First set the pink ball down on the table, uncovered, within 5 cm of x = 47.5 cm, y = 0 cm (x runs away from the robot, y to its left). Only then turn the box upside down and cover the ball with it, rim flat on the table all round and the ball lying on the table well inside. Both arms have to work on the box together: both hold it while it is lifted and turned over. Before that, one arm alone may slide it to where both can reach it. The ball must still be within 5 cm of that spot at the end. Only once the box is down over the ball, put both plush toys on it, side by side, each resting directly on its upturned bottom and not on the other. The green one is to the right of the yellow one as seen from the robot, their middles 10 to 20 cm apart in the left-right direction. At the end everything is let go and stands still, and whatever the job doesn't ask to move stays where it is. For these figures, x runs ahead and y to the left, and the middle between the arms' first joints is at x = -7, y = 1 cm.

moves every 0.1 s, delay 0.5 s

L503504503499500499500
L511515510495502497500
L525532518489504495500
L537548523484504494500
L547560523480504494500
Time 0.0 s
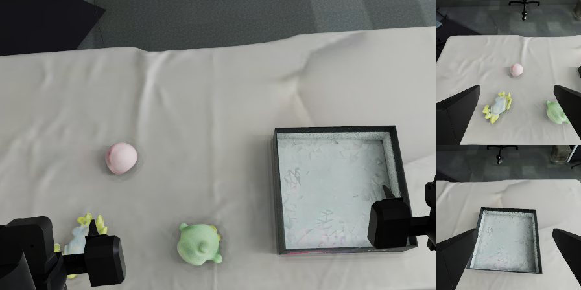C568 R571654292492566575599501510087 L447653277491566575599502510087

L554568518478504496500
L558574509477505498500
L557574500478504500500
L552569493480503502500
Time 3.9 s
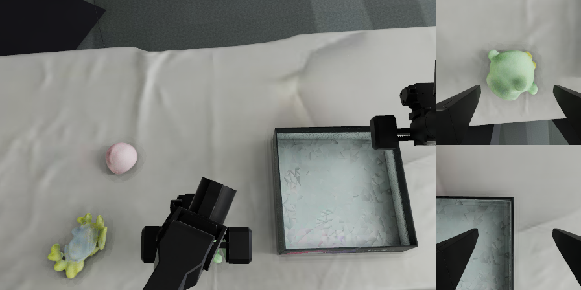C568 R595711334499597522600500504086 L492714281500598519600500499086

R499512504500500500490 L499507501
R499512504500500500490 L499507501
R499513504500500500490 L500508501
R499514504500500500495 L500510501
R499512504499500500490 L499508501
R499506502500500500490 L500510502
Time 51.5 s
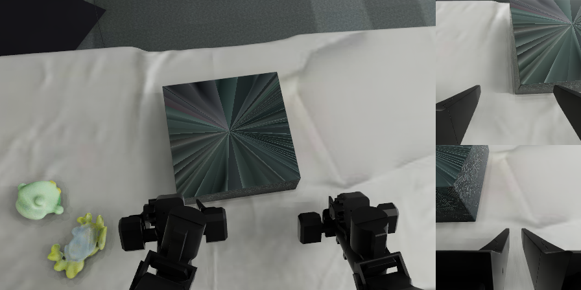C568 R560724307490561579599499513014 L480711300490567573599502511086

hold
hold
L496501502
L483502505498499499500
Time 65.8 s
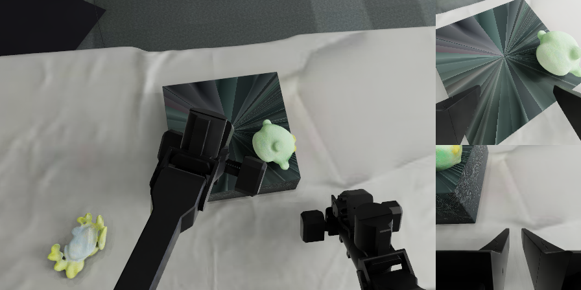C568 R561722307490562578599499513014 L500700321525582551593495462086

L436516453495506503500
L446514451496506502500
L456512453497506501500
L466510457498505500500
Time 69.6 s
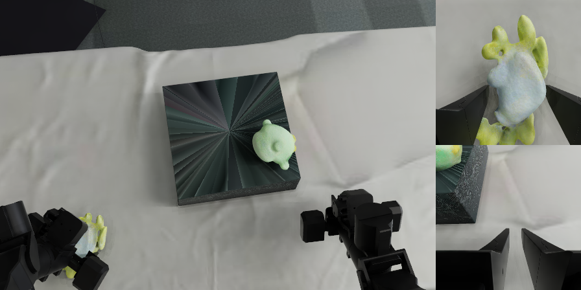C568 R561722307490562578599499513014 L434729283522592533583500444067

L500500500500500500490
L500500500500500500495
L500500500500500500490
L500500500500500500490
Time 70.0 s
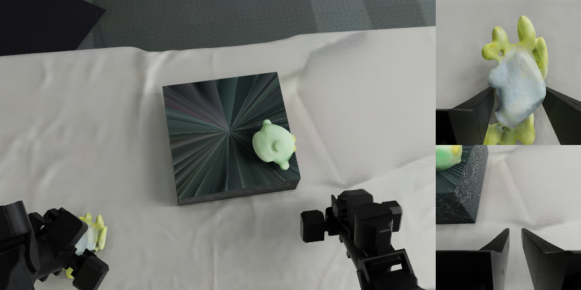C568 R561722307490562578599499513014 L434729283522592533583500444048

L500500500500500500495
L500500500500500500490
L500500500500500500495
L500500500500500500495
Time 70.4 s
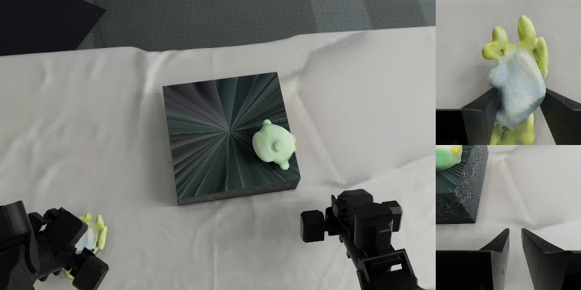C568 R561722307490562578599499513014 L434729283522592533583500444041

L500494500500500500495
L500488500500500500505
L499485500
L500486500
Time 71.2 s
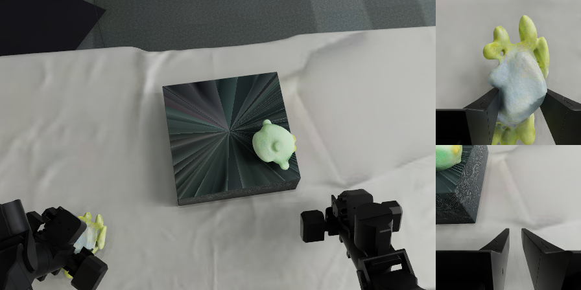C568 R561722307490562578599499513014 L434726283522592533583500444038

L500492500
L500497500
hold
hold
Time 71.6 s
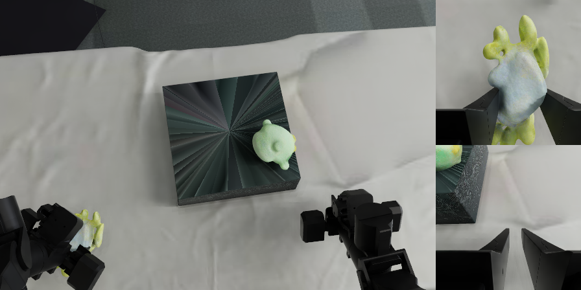C568 R561722307490562578599499513014 L434720283522592533583500444038

L501499503
L505497511499498500500
L511494522499497500500
L518491531498495500500
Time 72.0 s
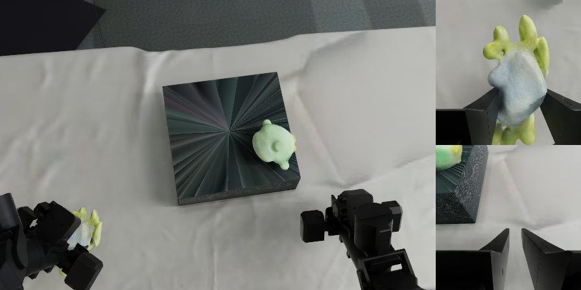C568 R561722307490562578599499513014 L434718283522592533583500444038

L525488538498494501500
L533486544498492501500
L540485546498491501500
L548484545499491501500
L555484541500491500500
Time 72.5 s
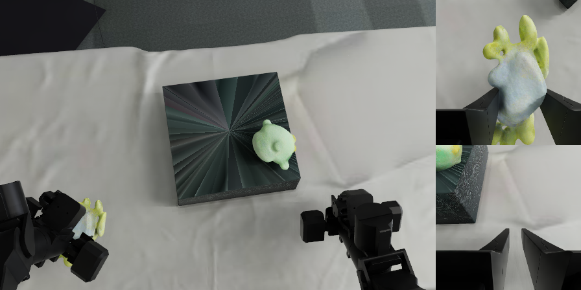C568 R561722307490562578599499513014 L437716289521592533584500446038

L560485536501491500500
L561485530502490499500
L560486524502491499500
L554488517502492498500
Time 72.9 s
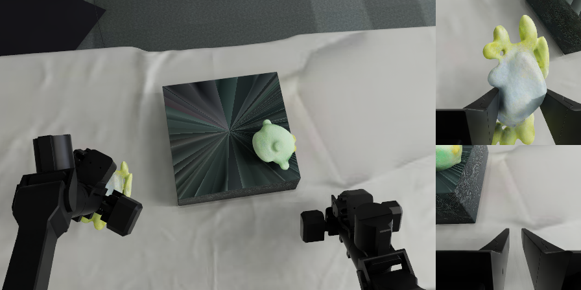C568 R561722307490562578599499513014 L451711307516594531589500455038

L546491511502493498500
L535493507502495499500
L521496503501497499500
L508499501
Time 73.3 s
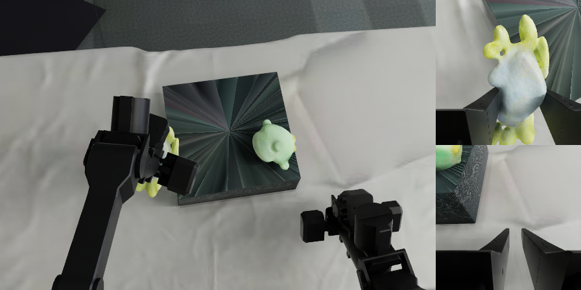C568 R561722307490562578599499513014 L475706321511593534594501467038

L501500501
hold
hold
hold
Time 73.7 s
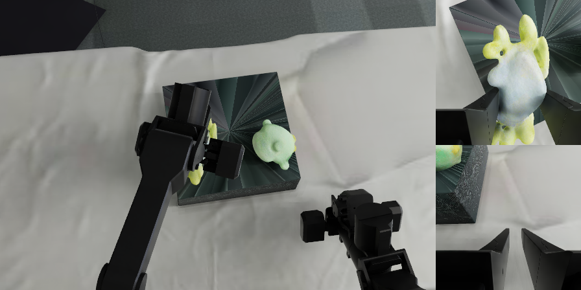C568 R561722307490562578599499513014 L492702325510592537597500475038

hold
L499506500
L499512500
L500516500
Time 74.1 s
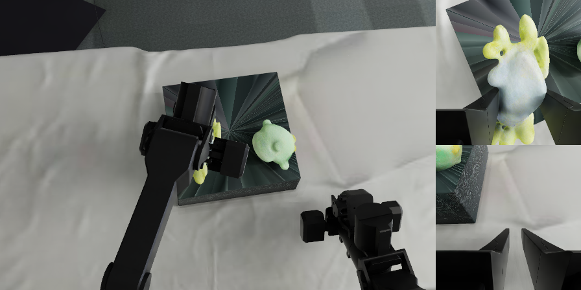C568 R561722307490562578599499513014 L493702325510592537597500475038

L500513500
L500509500
L500505501
L501504500
L501505500
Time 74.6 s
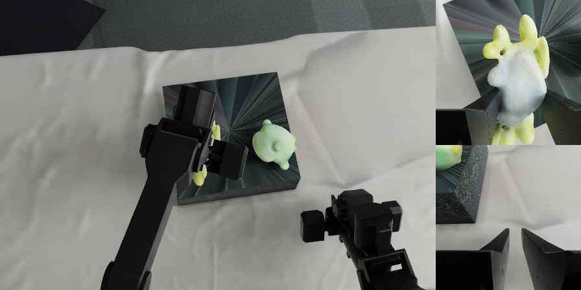C568 R561722307490562578599499513014 L493706325510592537597500475038

L500504500500500501540
L501501500500500500540
L500499500500500500535
L501500500500500500514
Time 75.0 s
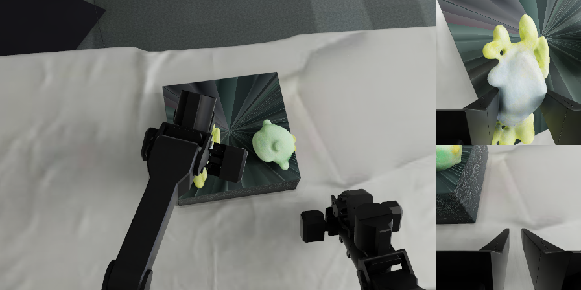C568 R561722307490562578599499513014 L493709325510592537597500475038

hold
hold
hold
L500494497
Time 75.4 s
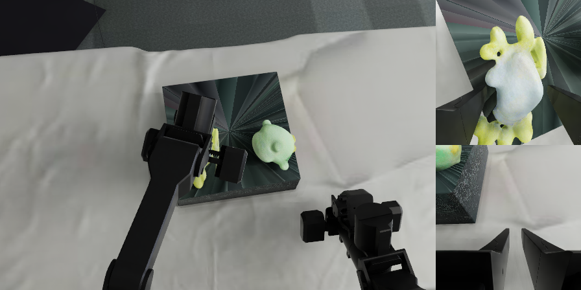C568 R561722307490562578599499513014 L493710325509592538597500475077

L499490494
L499492496
L499490496
L499489495
L499490496
L499490496
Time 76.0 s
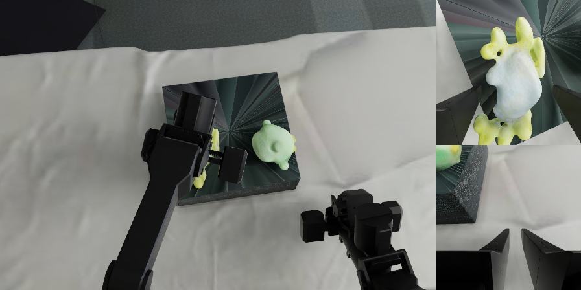C568 R561722307490562578599499513014 L493708324509592538597500475084

L499489495
L498486494
L498486493
L499491496
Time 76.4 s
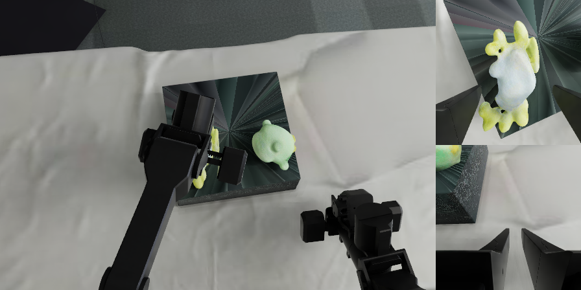C568 R561722307490562578599499513014 L492704323509592538597500475084

L500491496
L499489495
L499486494
L499485494
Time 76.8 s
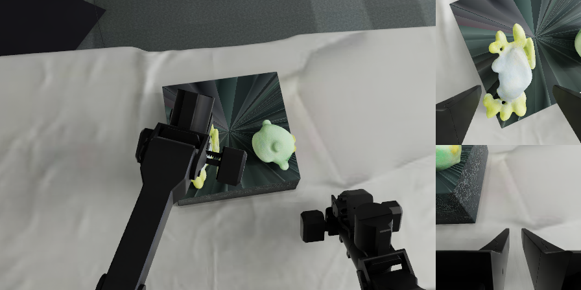C568 R561722307490562578599499513014 L492700321509592538597500475084

L499491496
L499492496
L498489495
L498486494
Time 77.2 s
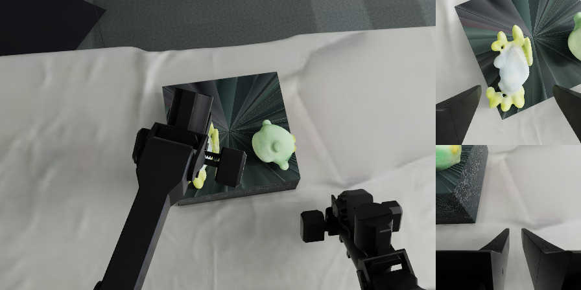C568 R561722307490562578599499513014 L491696319509592537597500475084

L498485494
L500491496
L500496499
hold
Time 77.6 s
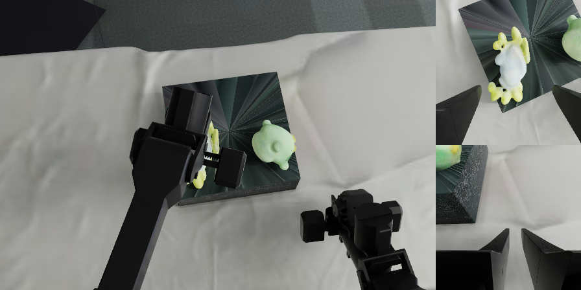C568 R561722307490562578599499513014 L491692317509592537597500475084

hold
hold
hold
hold
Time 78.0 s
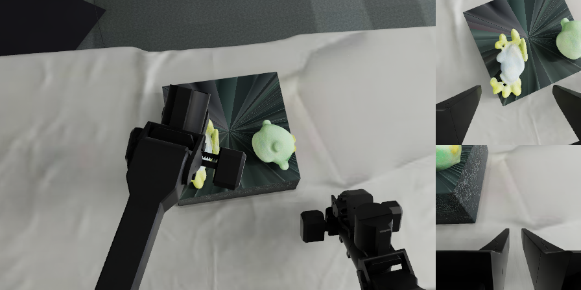C568 R561722307490562578599499513014 L490687315509592538597500475084

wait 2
R500500500500500500540
R499500500500499500540
R499500500500499500540
R500500500500500500536
R500500500500500500523
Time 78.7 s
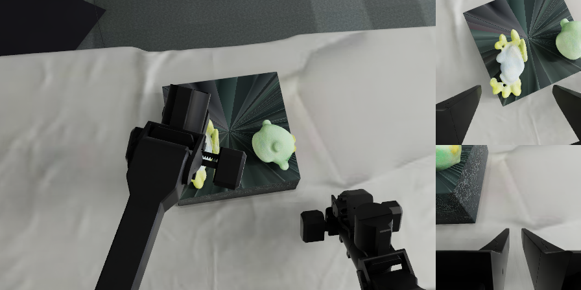C568 R561722307490562578599499513014 L490687315509592538597500475084

hold
hold
hold
hold
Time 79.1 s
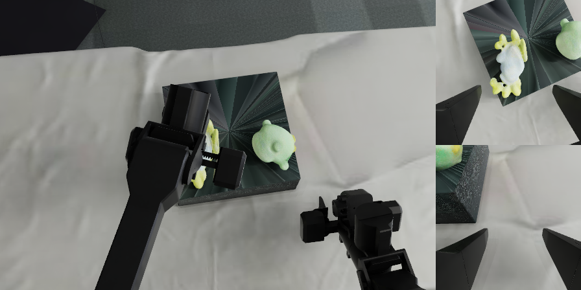C568 R561722307490562578599499514072 L490687315509592538597500475084

hold
hold
hold
hold
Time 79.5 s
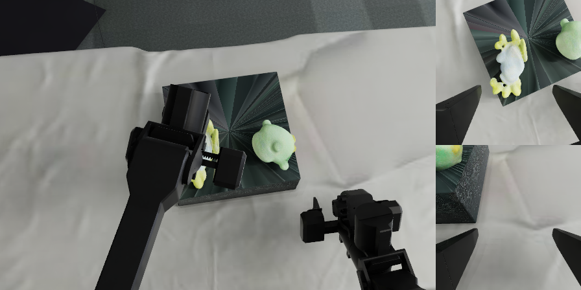C568 R561722307490562578599499514086 L490687315509592538597500475084

hold
hold
hold
hold
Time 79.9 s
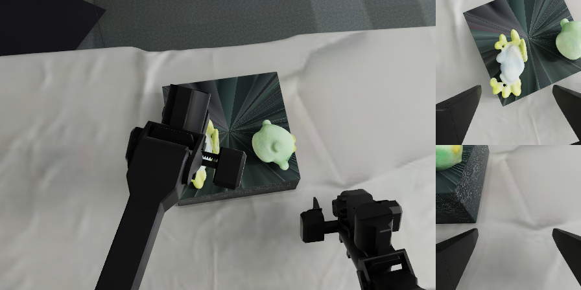C568 R561722307490562578599499514086 L490687315509592538597500475084

hold
hold
hold
hold
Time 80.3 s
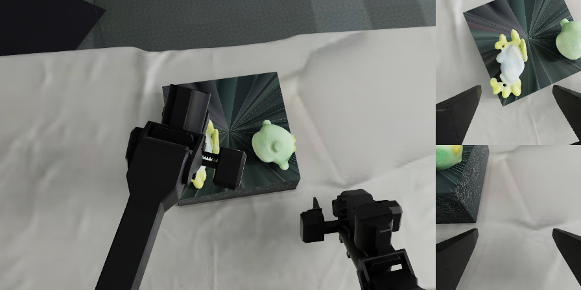C568 R561722307490562578599499514086 L490687315509592538597500475084

hold
hold
hold
hold
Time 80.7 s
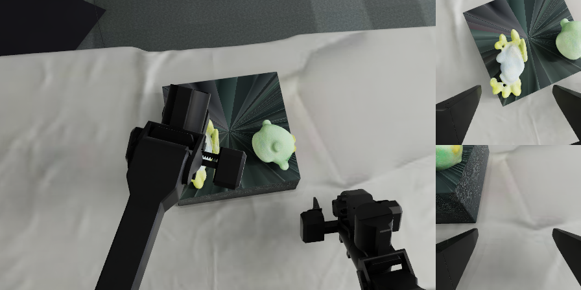C568 R561722307490562578599499514086 L490687315509592538597500475084

done
